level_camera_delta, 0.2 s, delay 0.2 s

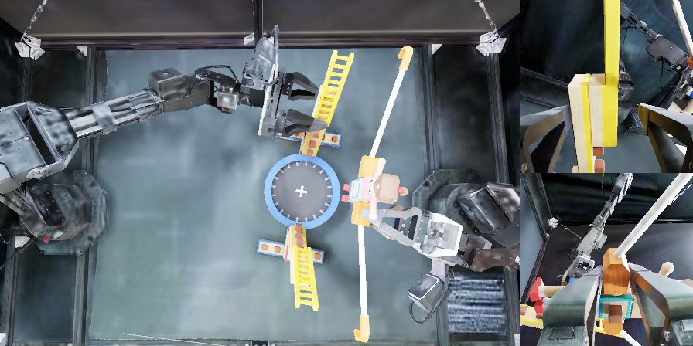R 157 529 -6, -97 -2 24, 2 -100 -3, 21. L 109 613 185, 99 1 -17, -15 -45 -88, 61. Camera 853, -1 99 11, 100 1 0

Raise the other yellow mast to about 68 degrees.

R500500500500500500479 L499502486506500500501
